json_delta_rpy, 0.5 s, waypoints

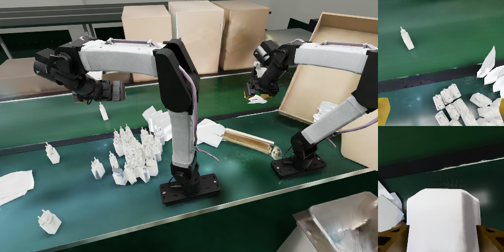R 267 -140 170, 42 5 -91, -15 -98 -12, 54. L 265 442 263, 72 -14 -68, -18 -98 1, 94. Camera -361 305 613, 74 -19 -65, -24 -97 0

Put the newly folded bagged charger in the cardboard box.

{"right": {"position": {"x": -10.9, "y": -201.3, "z": 35.4}, "rotation": {"roll": -1.1, "pitch": 9.6, "yaw": -25.5}, "grip": 0.14}, "left": {"position": {"x": 0.2, "y": -0.2, "z": -0.1}}}
